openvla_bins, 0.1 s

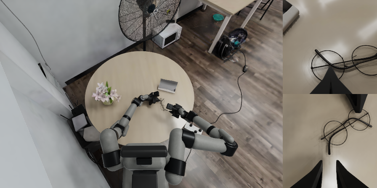R 242 138 1235, -47 5 88, 36 -90 24, 19. L 159 60 1317, 87 22 44, 3 87 -49, 0. Camera 1201, -2 -49 -87

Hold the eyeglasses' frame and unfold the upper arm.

127 128 130 127 127 129 56 128 128 128 128 128 128 0
